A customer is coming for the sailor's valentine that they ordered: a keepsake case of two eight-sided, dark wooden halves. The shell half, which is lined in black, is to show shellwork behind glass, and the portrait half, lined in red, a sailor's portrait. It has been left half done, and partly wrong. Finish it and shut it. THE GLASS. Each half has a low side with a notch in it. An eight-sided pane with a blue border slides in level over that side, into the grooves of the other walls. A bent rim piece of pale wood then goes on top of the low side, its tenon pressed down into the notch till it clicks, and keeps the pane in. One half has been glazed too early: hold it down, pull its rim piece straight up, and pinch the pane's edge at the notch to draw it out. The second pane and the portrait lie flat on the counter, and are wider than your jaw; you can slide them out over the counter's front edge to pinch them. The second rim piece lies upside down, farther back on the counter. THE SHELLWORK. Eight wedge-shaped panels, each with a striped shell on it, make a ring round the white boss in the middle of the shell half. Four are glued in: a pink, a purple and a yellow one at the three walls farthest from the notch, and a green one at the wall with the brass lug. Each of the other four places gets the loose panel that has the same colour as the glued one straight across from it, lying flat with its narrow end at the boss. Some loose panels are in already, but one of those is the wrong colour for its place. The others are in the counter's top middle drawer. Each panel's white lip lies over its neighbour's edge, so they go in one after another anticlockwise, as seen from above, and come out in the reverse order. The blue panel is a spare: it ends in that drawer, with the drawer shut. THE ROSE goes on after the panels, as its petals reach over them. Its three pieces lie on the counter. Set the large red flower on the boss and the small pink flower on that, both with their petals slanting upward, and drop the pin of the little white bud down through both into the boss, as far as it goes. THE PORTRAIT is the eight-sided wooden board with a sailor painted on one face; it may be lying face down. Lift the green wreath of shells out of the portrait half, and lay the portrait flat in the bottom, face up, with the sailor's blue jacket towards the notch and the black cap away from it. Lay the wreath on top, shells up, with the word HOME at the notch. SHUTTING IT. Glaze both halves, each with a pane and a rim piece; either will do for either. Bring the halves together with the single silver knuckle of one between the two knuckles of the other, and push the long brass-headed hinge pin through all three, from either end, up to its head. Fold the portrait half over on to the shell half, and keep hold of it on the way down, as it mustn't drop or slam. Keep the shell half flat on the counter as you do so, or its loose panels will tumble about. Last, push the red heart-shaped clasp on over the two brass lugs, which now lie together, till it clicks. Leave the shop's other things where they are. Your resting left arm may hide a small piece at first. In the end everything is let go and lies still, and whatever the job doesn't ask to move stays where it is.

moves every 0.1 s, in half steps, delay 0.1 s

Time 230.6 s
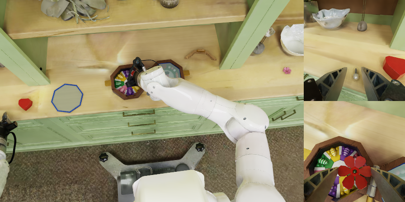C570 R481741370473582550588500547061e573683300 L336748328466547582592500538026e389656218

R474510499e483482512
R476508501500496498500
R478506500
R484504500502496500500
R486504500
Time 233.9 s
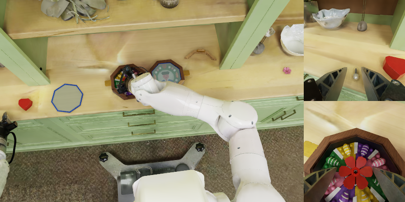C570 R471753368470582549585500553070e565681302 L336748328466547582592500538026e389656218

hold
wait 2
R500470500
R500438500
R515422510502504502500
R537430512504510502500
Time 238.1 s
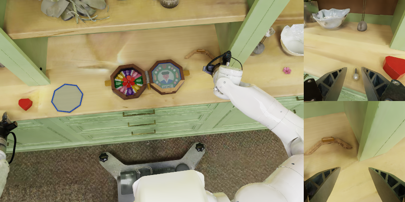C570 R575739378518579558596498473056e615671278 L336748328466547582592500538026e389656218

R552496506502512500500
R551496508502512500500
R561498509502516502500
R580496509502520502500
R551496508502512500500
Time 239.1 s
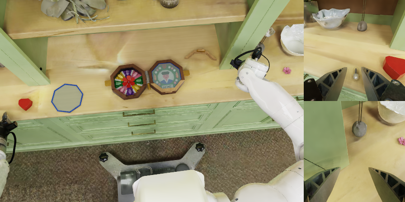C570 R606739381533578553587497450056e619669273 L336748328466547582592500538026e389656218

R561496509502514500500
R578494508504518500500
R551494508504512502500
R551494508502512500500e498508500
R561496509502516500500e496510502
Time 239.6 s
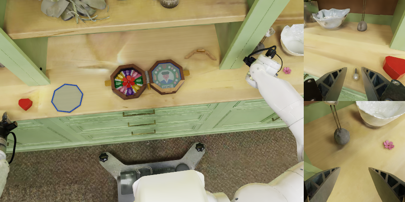C570 R620739382538578550581498441056e620669272 L336748328466547582592500538026e389656218

R574498508502518500500
R550498505502512500500
R549496507502512500500
R559496513504514500500
R573496512504518500500
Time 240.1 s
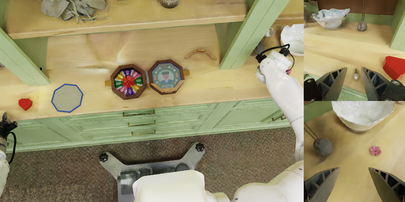C570 R635739383545577545572498431056e619670273 L336748328466547582592500538026e389656218

R545496509502510500500
R543506509502510500500
R551516512502512500500
R557520508502514500500
R538514506502510500500
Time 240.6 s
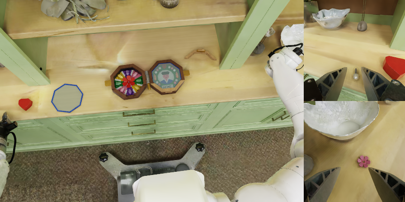C570 R649742384550577540564499423056e616671276 L336748328466547582592500538026e389656218

R530512505502506500500
R525512507502506500500
R524512505500506500500
R517508506
R513506506502502500500
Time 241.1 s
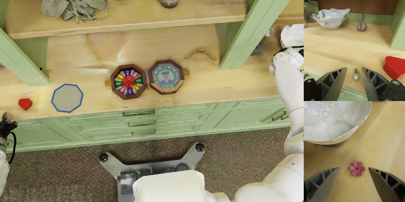C570 R656746385552577537560499420056e614673280 L336748328466547582592500538026e389656218

R514504504502504500500
R511504505
R511504505502504500500
R511504505
R506502505
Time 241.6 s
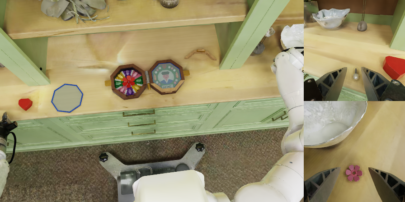C570 R660748385553577536557499418056e612673281 L336748328466547582592500538026e389656218

R504498504
R500496504
R500496504
R498496504
R500496504
R500496504
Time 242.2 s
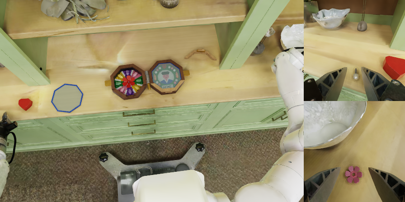C570 R660749385553577536557500418056e611674282 L336748328466547582592500538026e389656218

hold
hold
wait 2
R500514500502502496500 L500510504
R500524500505504492500 L499520506
R496530498503504494500 L502522504
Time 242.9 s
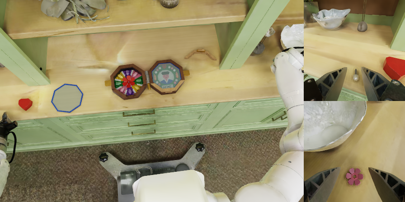C570 R661749386555575537556500417056e611674282 L336749328466546582592499539026e389656219

R494526497502502496500 L500520502
R498520498502502496500 L500516504
R500520498501502494500 L500516504498500502500
R498518500502504496500 L500514502
R498518498502504496500 L500514502
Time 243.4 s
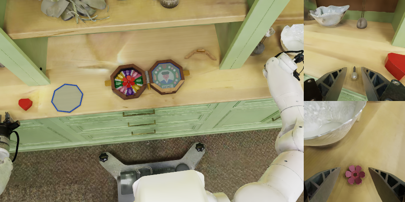C570 R660754386559572538554500416056e609677282 L336753330466547582592500538026e389656226

R500516496 L500514502
R498514496 L500512502
R500508498500500500475 L500506500498500500481
R500504498500500500475 L500502498498500500481
R500504498500500500486 L500500500500500500490
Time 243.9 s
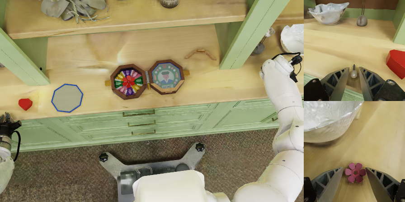C570 R660756386560571538553500415041e608678283 L336755330466547581592500538014e389656229

R500504498500500500493
R500504498500500500493
R500504498498500500493
hold
hold
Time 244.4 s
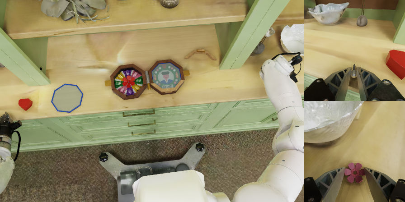C570 R660756386560570538553500415038e608678283 L336755330466547581592500538010e389656228

hold
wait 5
R500472498 L500468500
R500440498 L500438500
R477422504502492500490 L509424509503510506500
R451426505504486500490 L527432515503522512500
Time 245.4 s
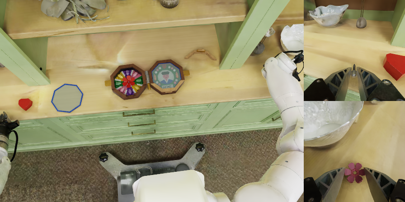C570 R660750385560571537554498416038e611676281 L337749330467549581593502536010e389656221

R419444501502474500490 L544452517500534520500
R400454497500468500490 L558462520499544526500
R388472492498464500490 L564474521497548528500
R384484493498464500490 L562478519497548530500
R384496491498464502490e515502473 L561486517497548530500
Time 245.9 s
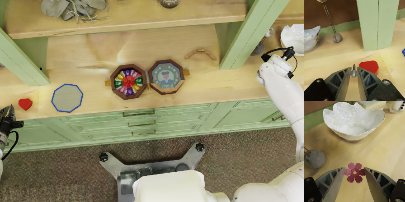C570 R638739384549571551572499431038e620670271 L351739334489546588597523500010e390657213

R382500491498462502490e511504477 L560492519495548530500
R384498491500464500490 L560496519493548529500
R384496491500464500490 L562496521495548530500
R382498491498462500490 L560496521493546531500
R386498490498462500490 L560496519490544533500
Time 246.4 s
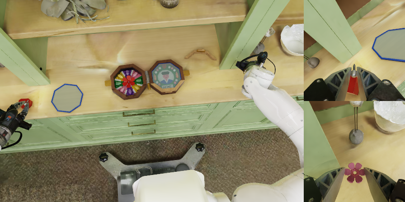C570 R608739382530572562591498458038e622670267 L368738338515551584578547458010e389656217

R386496492500464500490 L558488522488540533500
R386496492500464500490 L560488523486538535500
R380498491498464500490 L559482527484536538500
R382496491500464500490e487524511 L560482525482532540500
R380494493500464502490e485526512 L560478525481530542500
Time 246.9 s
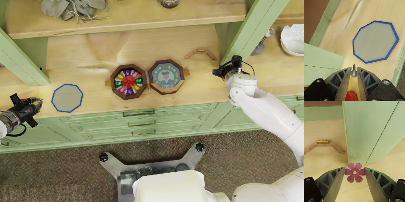C570 R579739379509573568599497490038e621672268 L381738341522571567540556428010e389654223

R382498491500464502490 L560480523479528544500
R384494493500464500490 L560480525479528544500
R384494493500464500490 L562480525479528544500
R382492495500464502490 L560484523477528546500e510486572
R382494493500464502490 L562484523477528546500e517488582
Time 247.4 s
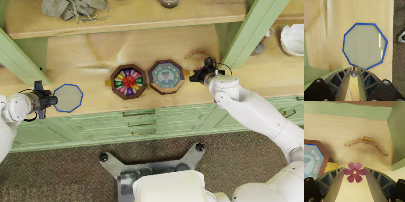C570 R549739376487574566597498522038e616677273 L394736345503589546499546411010e390648235

R386494496500464500490 L564488521477528544500
R386494494500464500490 L562488519477528544500
R386492496500466500490 L558486520477526544500
R388494494500466500490 L556486520477526544500
R388494496500464500490 L544488519482522538500
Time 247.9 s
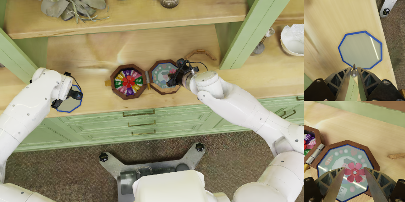C570 R519739373466575557585499553038e607680283 L407733349474593528465518408010e398643257

R388494496500464500490 L536490518487518531500
R388494496500466500490 L523492513492512521500
R390496496500466498490 L515494510495508511500
R394504496500466498490e434470551 L504496504497502506500
R398510499500468500490e430466549 Le511484507
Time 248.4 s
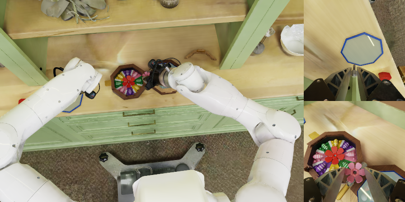C570 R490740370449575542563500577038e593679294 L414732351459588522452500412010e408639271

R419514503500474498490 Le510480503
R435514503500480498490 L498496504
R457508505502488498490 L500496504
R473504505502492500490 L500496502
R489498507
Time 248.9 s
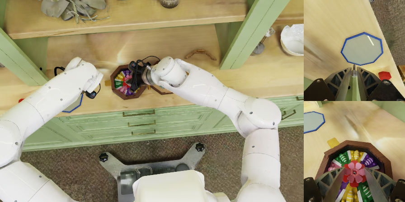C570 R472744369442576530547501588038e579675302 L414732351458588522452500412010e409637272

R499496508 Le504490500
R499494506 Le506490503
R500494504
R500494504
R500496504
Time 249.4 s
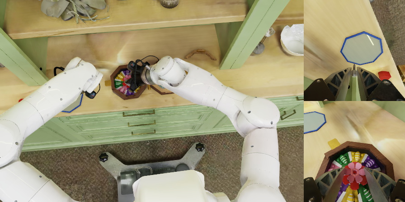C570 R471744369442576530546501589038e578674302 L414731351458588522452500412010e410635272

R500498502
hold
hold
hold
R500512500
R500524500
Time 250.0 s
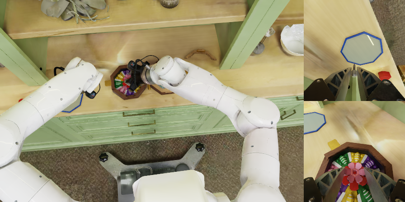C570 R471744369442575530546500589038e578674302 L414731351458588522452500412010e410635272

R500532496
R501522494
R500518496
R500516498
R500520496
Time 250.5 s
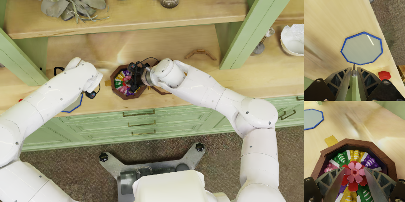C570 R471748370442575531546500589038e578676302 L414731351458588522452500412010e410635272

R498520496
R498520496
R498518496
R500512496
R500508496
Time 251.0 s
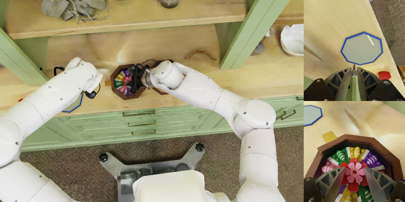C570 R471751369442575531546500589038e577677301 L414731351458588522452500412010e410635272

R500504498
R500504498
R500504498
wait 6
R500500500500500498514
R500500500500500498508
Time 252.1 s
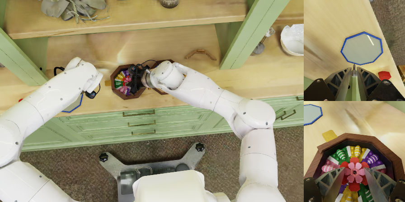C570 R471752369442575530546500589040e577677301 L414731351458588522452500412010e410635272

hold
hold
hold
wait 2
R500468500
R500438500
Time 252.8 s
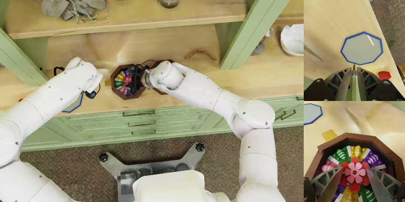C570 R472752369443576530546500589046e577677301 L414731351458588522452500412010e410635272

R513426511502508504500
R532436522502516504500
R567464533502526502500 L541510515
R588482542502536502500 L582518527e557498552
R604498544502540502504 L605524530e572502562
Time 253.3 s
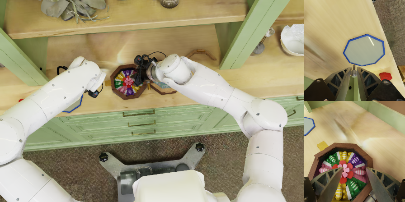C570 R482738375447575540559499581046e584675300 L419732353458588522453500412010e413636275

R600498543502540502500e547506475 L599524531
R602500543502540502506e541502478 L601524531
R601498547502540502500 L603522531
R602500545502540504505 L603518531
R601500547502540502500 L603514529
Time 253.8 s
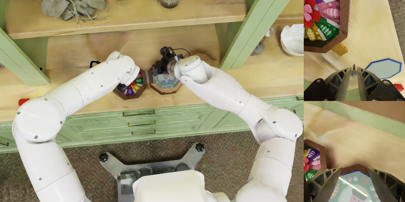C570 R509738388465574558585498553053e595677294 L445738361458588523453500412010e432639289

R604502546502540502500 L597518529
R603500550502542504500 L594526526
R607502550502542502500 L576528520e581522517
R605502550502542502500 L563524515e569516512
R602512545502540502500 L535514514
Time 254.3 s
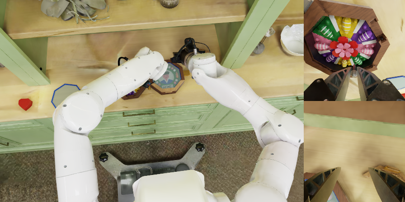C570 R536738400488572568598498519055e597679291 L467743368459588522453500412010e452645296

R596520545502538502500 L523512507
R579526535502532502500 L510506503
R563526529502526502500 L502504498
R540520517500516502500
R527512511500510502500e488514499 Le506488499
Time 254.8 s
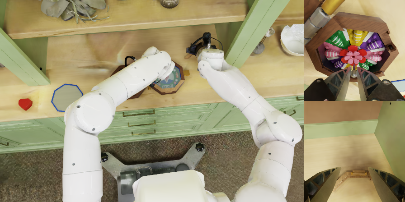C570 R556742410507571570600499491055e595681292 L471744369458588523452500412010e458647296

R511506505500506502500e492514499 Le506488499
R502506500 L498496504
R498504500
hold
hold
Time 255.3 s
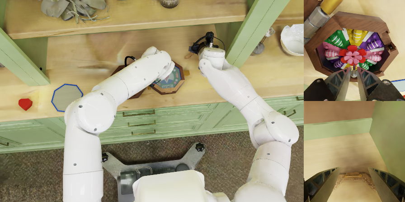C570 R559743411509571570599499488055e594683292 L471744369458588523452500412010e459646296

hold
hold
hold
hold
hold
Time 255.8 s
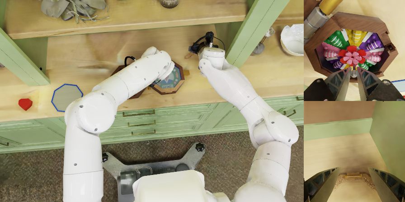C570 R559743411509571570599500488055e594683292 L471744369458588522452500412010e459646296

hold
L502506500
L506510503
L508516501
L506516501500500498500
L502514498
L500512498
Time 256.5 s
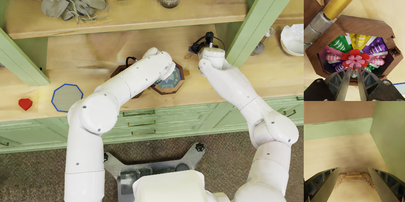C570 R559744411509571570599500488055e594683292 L472746370459588523452501412010e461648296

L500514496
L500514498
L500512498e510498499
L500510498e510496499
L498506500
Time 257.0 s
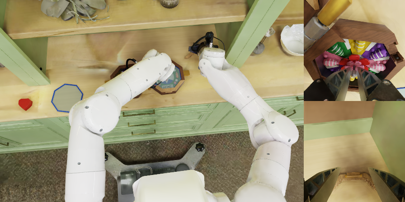C570 R559744411509571570599500488055e594683292 L473749369459589523452501412010e461649296

L498510500
L500508498
L500506496
hold
hold
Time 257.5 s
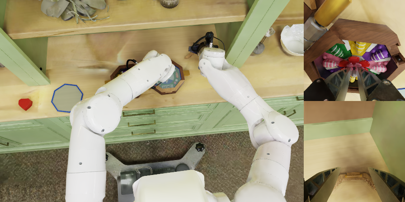C570 R559744411509571570599500488055e594683292 L473750370459588523452501412010e462649296

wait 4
L500502500500500500507
L500500500500500500507
L500500500500500500505
hold
hold
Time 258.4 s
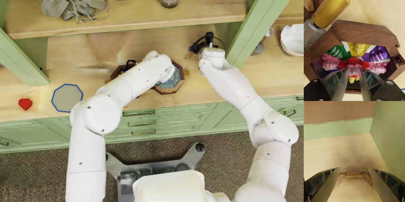C570 R559744411509571570599500488055e594683292 L473751369459588523452501412016e462649296

hold
L500492500
L500488500
L500484500
L500482500
L500482500
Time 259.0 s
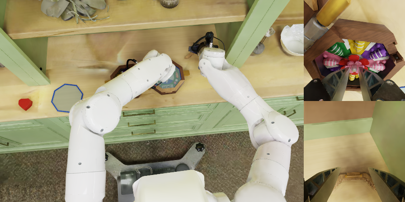C570 R559744411509571570599500488055e594683292 L473749369459588523452501412016e462648296

L500484500
L500490498500500500484
L500496498500500500484
L500498498500500500494
hold
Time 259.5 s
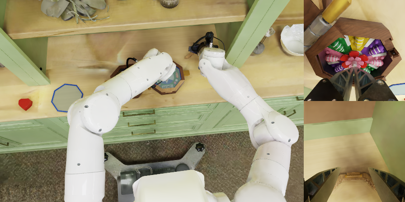C570 R559744411509571570599500488055e594683292 L473746369459588523452501412000e461646296

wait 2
L500504500
L500508500
L500510500
L500512500
L500512500
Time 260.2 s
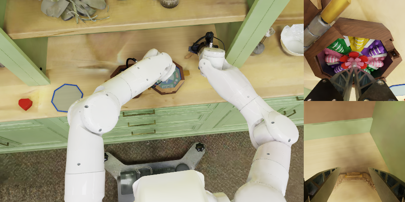C570 R559744411509571570599500488055e594683292 L473747369459588523452501412000e461647296

L500512500
L500500500500500500514e508494499
L500492502500500500509e508486499
L498488504500502502505
L500488502500502500505
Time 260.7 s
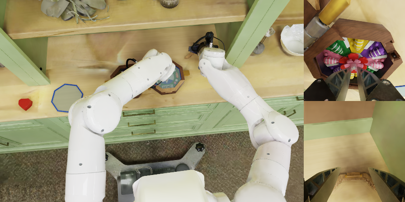C570 R559744411509571570599500488055e594683292 L473748369459588523453501412009e462646296

L500486500500500500506
L500486500
L502488500500500500509
L502486500500500500508
L500488500500500500505
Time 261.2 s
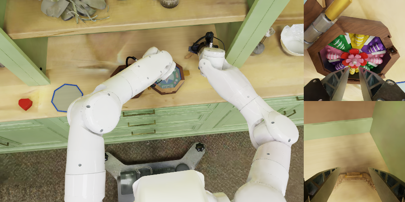C570 R559744411509571570599500488055e594683292 L473744369459588523452501412019e462644296

L500494500
hold
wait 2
L498468498
L496436498500498498500
L474446501507480493500
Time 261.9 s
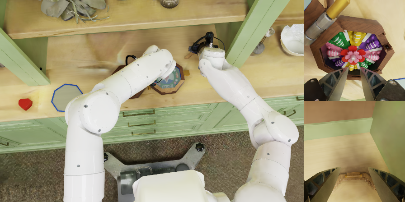C570 R559744411509571570599500488055e594683292 L473740369459589522453500412021e460641295

L452476495509464487500
L435500489508454481500
L429506490511450477500
L423512490511448477505
L425514486510448479505
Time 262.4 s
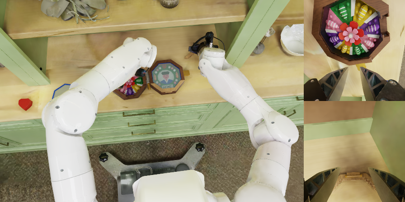C570 R559744411509571570599500488055e594683292 L459735367466593516488513402022e447637293

L425514486510448479508
L427514486511448477506
L425512488511448477506
L425512486511448477500
L427510486511448477500
